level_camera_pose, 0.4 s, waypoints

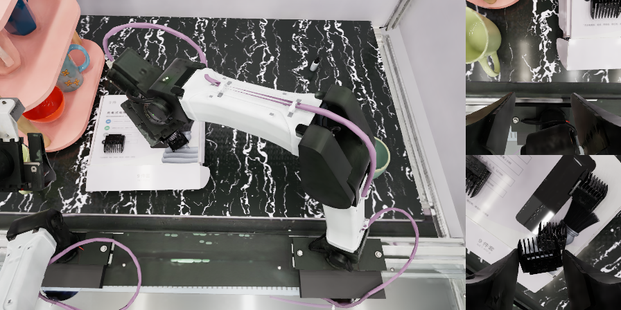R -152 575 352, -35 84 41, 74 -2 67, 48. L -391 548 230, 0 82 57, 100 0 -1, 64. Camera 724, 1 90 45, 100 -1 0
R462644338465584541574498567048 L402637308500582557600500499064

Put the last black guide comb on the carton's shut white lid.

R445645339455584531558501582005
